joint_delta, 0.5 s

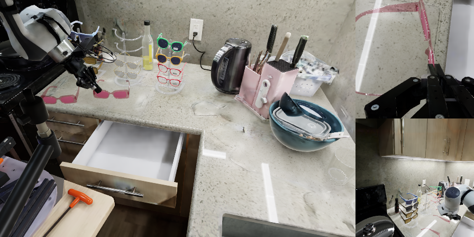R joints -11 23 11 -135 -78 145 -36, 502 -63 104, 19 -51 -84, -95 -31 -3, 5. Camera -165 -603 613, 75 22 -63, 32 -95 5

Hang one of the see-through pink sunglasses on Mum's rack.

R518477568669795318366496
